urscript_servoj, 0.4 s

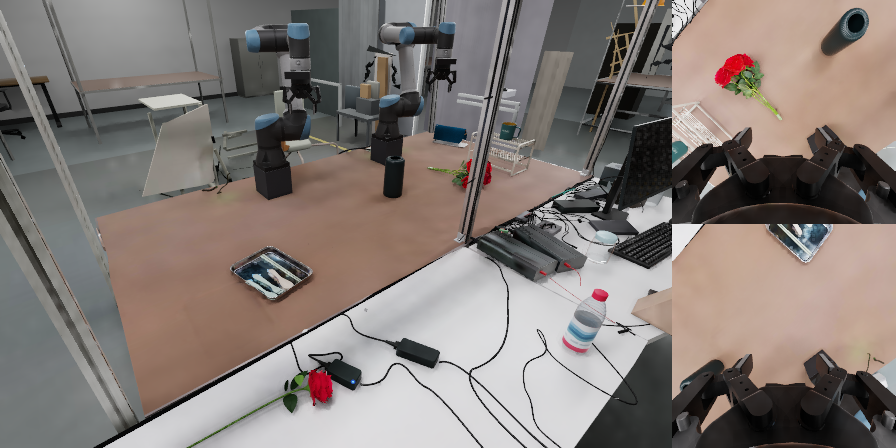R joints -203 -116 115 -90 -90 17, 334 -399 470, 1 -1 -100, -65 -76 0, 85. L joints -202 -115 115 -90 -89 18, 343 411 469, 1 1 -100, -64 -76 -2, 85. Camera 1535 -1110 777, -70 51 -51, 59 81 -1
servoj([-3.5471, -2.0267, 2.0149, -1.5661, -1.5757, 0.2986]) # right
rq_move(0) # right
servoj([-3.5221, -2.0035, 2.0047, -1.5757, -1.5572, 0.3190]) # left
rq_move(0) # left

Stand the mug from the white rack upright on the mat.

servoj([-3.1421, -1.6421, 1.7918, -1.7212, -1.5658, 0.4058]) # left
